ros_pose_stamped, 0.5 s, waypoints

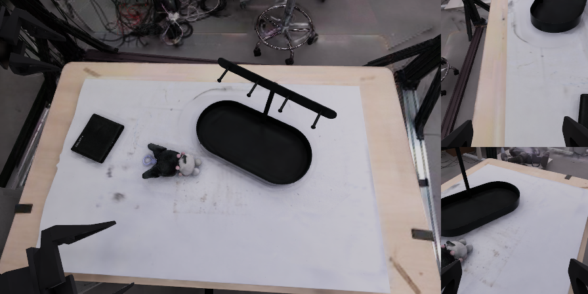R 453 -245 192, 94 -1 -34, -1 -100 -1, 89. L 446 205 164, 80 -37 -48, -50 -85 -17, 70. Camera 620 -282 555, 12 31 -94, 89 -44 -3
right_pose: {position: {x: 0.4534, y: -0.2453, z: 0.1920}, orientation: {x: -0.819, y: 0.009, z: -0.574, w: 0.003}}
right_gripper: {position: 0.0890}
left_pose: {position: {x: 0.4461, y: 0.2049, z: 0.1643}, orientation: {x: 0.817, y: -0.266, z: 0.508, w: 0.064}}
left_gripper: {position: 0.0704}

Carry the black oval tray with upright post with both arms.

left_pose: {position: {x: 0.4512, y: 0.1890, z: 0.1461}, orientation: {x: 0.777, y: -0.436, z: 0.445, w: 0.093}}
left_gripper: {position: 0.0714}
